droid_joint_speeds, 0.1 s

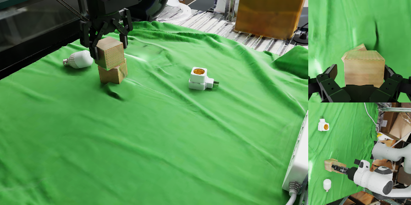R joints 16 20 -4 -129 2 149 70, 530 114 95, 0 0 -100, -97 24 0, 85. Camera 69 -334 418, 65 44 -62, 54 -84 -3

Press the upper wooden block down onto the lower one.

[0.00, 0.01, 0.00, 0.01, 0.00, 0.00, 0.00, 0.01]
